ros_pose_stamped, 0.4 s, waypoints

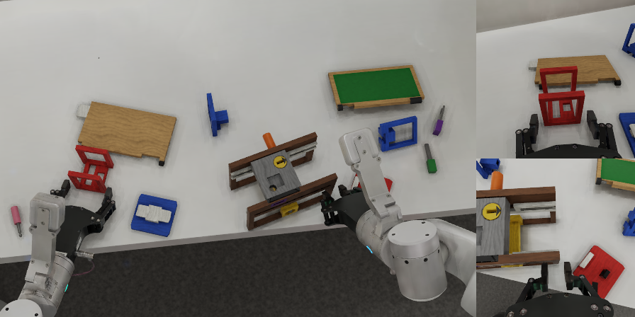R 528 -107 60, 63 19 -75, 26 -97 -2, 21. L 592 293 25, 90 -28 -33, -30 -95 0, 65. Camera 193 89 1060, 38 -5 -92, -12 -99 0
right_pose: {position: {x: 0.5279, y: -0.1071, z: 0.0597}, orientation: {x: -0.929, y: -0.120, z: -0.347, w: 0.055}}
right_gripper: {position: 0.0212}
left_pose: {position: {x: 0.5919, y: 0.2926, z: 0.0247}, orientation: {x: 0.808, y: -0.122, z: 0.570, w: 0.089}}
left_gripper: {position: 0.0649}

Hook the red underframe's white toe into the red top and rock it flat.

right_pose: {position: {x: 0.5279, y: -0.1072, z: 0.0597}, orientation: {x: -0.930, y: -0.120, z: -0.344, w: 0.050}}
right_gripper: {position: 0.0216}
left_pose: {position: {x: 0.5994, y: 0.2896, z: 0.0229}, orientation: {x: 0.807, y: -0.124, z: 0.570, w: 0.089}}
left_gripper: {position: 0.0248}
